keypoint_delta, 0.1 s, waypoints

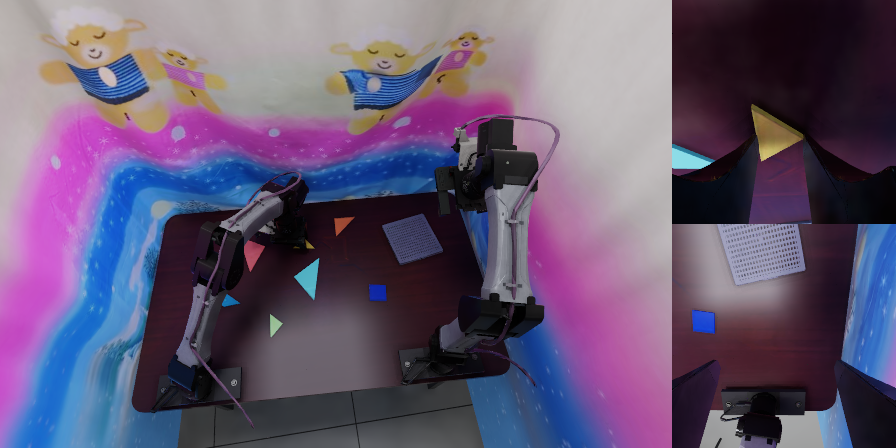R 271 684 464, -5 89 45, 100 0 10, 87. L -126 986 550, 0 100 1, 4 -1 100, 33. Camera 1000, -2 85 53, 100 2 0

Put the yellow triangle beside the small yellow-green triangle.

R500500500500499500500499500 L496460483509497509507503519
